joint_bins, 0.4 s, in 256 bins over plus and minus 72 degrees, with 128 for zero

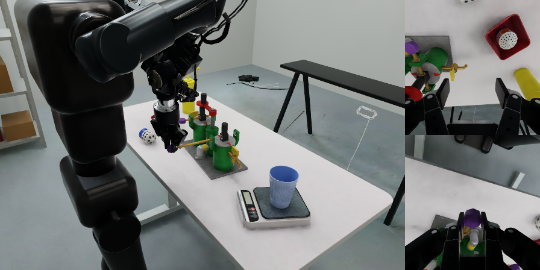R joints 109 1 -36 113 -5 -10 -31, 218 -57 141, 13 15 -98, -32 94 10, 28. L joints -94 42 18 -92 28 -36 42, 389 241 226, 20 -6 -98, 14 99 -3, 70. Camera -171 -833 652, 48 73 -48, 84 -55 0

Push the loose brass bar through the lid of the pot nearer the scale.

130 129 126 124 129 133 130 0 128 128 128 128 128 128 128 206
